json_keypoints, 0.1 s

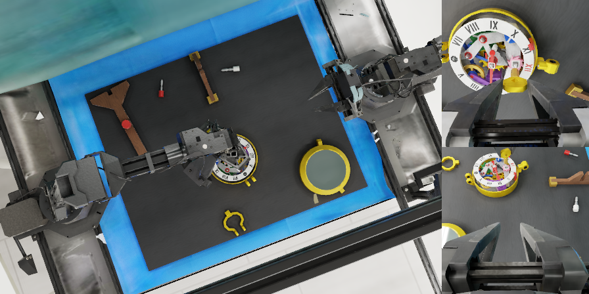R 0 -250 206, 0 82 -57, 100 1 2, 22. L -21 4 110, -1 -1 -100, 89 45 -1, 29. Camera -108 43 1361, 7 -2 -100, -35 -94 0
{"right": {"points": [0.0, -348.7, 274.1, -20.7, -250.3, 205.2, 21.0, -249.9, 206.0]}, "left": {"points": [-19.6, 4.8, 230.1, 1.5, 15.2, 109.9, -42.6, -7.0, 110.3]}}

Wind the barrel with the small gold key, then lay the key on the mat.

{"right": {"points": [-1.1, -345.3, 272.1, -22.6, -247.4, 202.9, 19.0, -247.1, 203.0]}, "left": {"points": [-20.1, 6.8, 231.1, -11.8, 10.7, 111.0, -29.7, 1.8, 111.1]}}
